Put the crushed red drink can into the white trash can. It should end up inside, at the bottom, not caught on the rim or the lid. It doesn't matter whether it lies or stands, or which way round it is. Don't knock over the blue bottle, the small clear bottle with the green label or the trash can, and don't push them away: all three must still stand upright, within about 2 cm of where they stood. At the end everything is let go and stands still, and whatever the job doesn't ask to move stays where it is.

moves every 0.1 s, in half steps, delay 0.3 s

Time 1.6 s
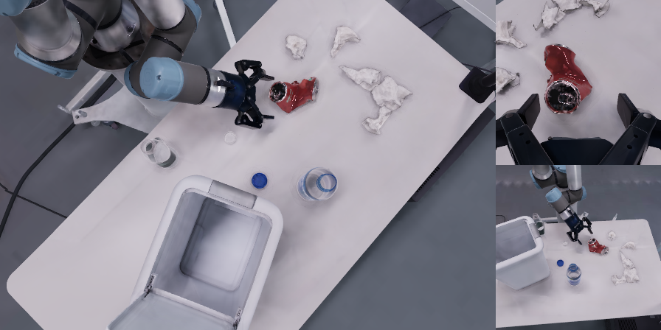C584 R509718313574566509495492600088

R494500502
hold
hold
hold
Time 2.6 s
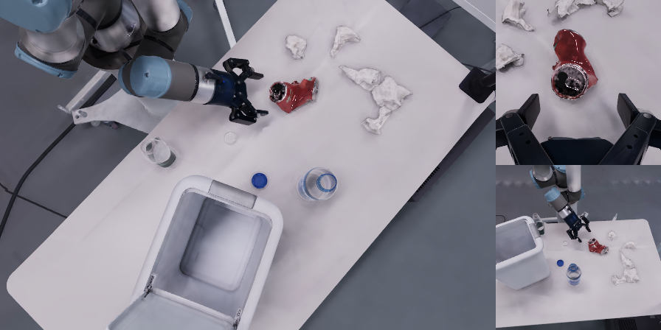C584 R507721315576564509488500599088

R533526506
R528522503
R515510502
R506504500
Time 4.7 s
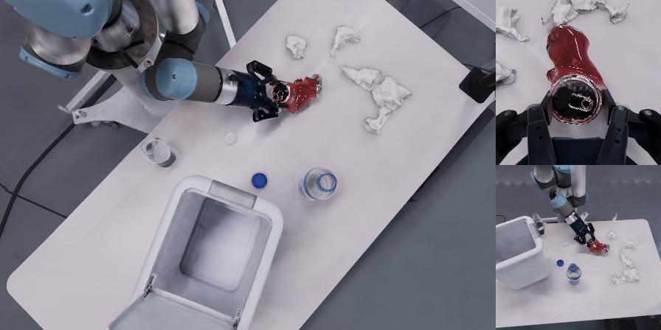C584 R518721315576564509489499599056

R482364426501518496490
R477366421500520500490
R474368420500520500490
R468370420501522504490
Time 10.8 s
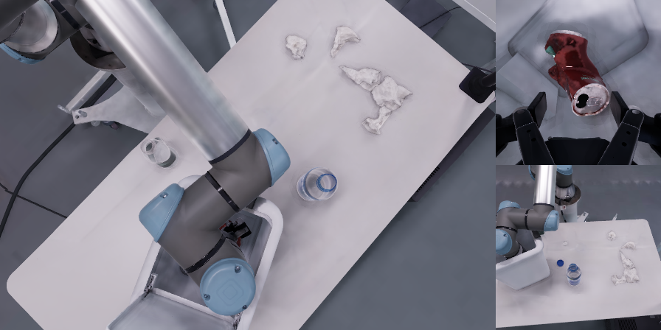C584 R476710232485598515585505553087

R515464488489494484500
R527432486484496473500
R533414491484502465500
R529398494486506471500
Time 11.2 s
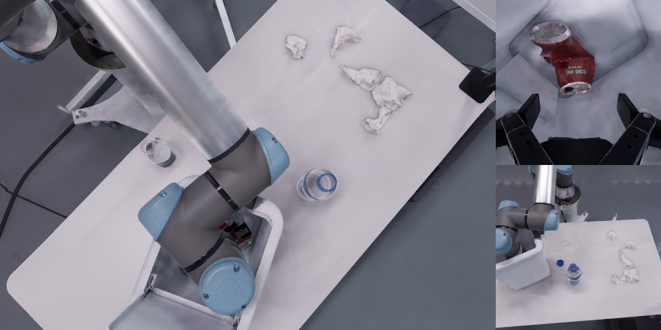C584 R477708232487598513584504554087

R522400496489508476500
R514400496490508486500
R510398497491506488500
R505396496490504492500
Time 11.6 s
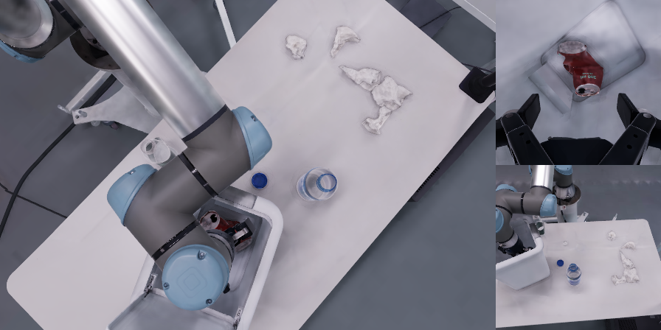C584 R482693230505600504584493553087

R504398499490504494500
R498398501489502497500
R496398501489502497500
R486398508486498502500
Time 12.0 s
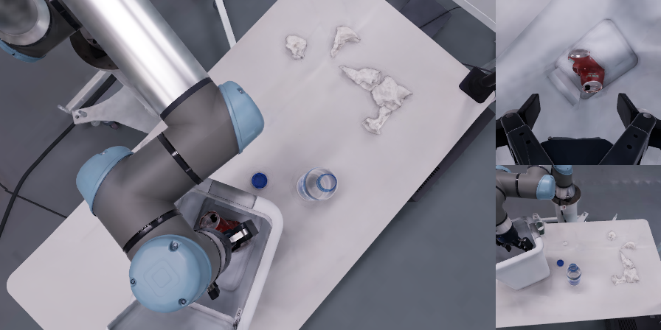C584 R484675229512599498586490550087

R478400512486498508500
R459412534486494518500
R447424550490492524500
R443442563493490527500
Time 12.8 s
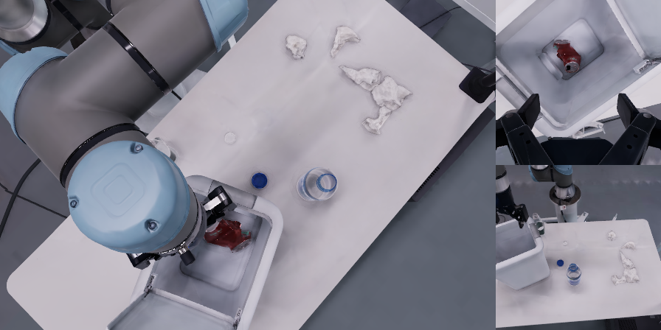C584 R472643240497599484583512555087

R494494508
hold
hold
hold
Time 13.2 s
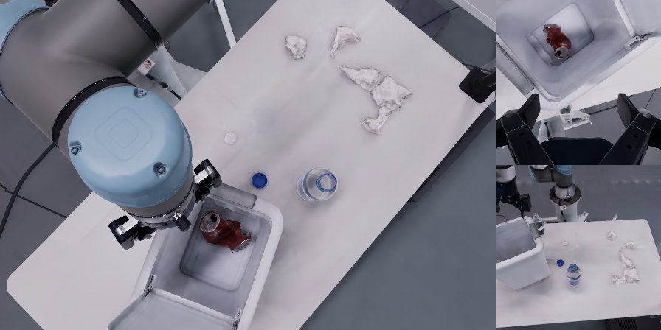C584 R468640244491598483580517557087

hold
hold
hold
hold
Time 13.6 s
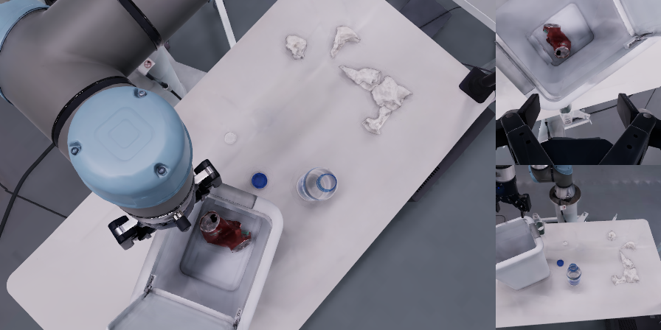C584 R468640244491598483580517557087

hold
hold
hold
hold
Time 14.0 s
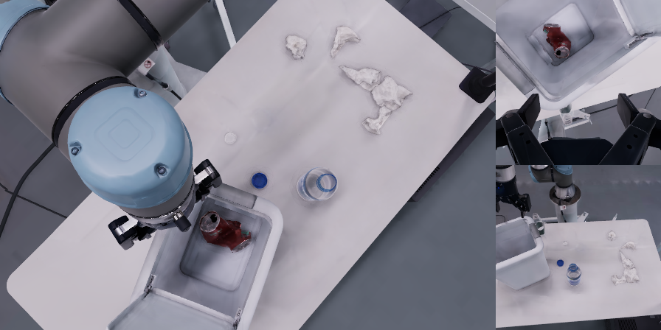C584 R468640244491598483580517557087

hold
hold
hold
hold
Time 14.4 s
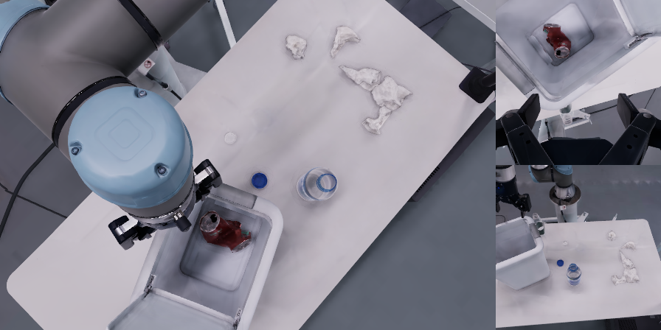C584 R468640244491598483580517557087

done
